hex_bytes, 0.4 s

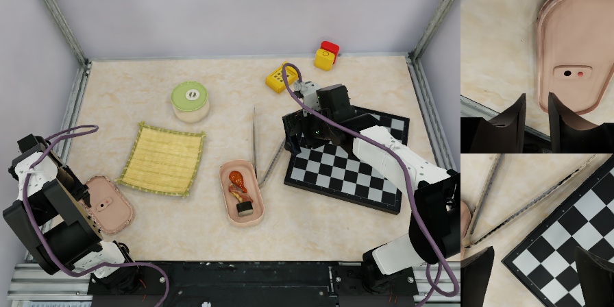R 162 834 503, -38 75 54, 88 11 46, 86. L -429 899 344, -8 99 9, 74 0 67, 24. Camera 960, -3 88 48, 100 4 0

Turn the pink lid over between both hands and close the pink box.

8008008008008008000007EC80086A800800800B7C
